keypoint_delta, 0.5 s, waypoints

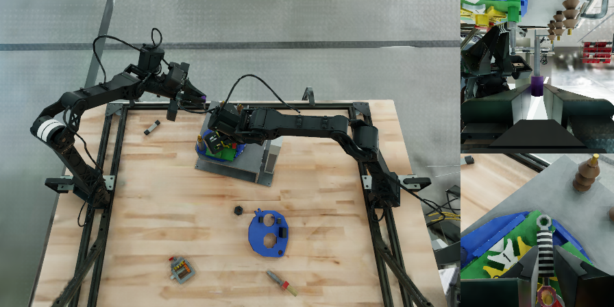R -19 879 503, -34 79 51, 83 0 55, 12. L -94 807 576, 95 27 -15, 15 1 99, 13. Camera 1023, -1 90 43, 100 1 0

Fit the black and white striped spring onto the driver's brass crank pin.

R500500501510500506489500493 L539505479495501468496501494
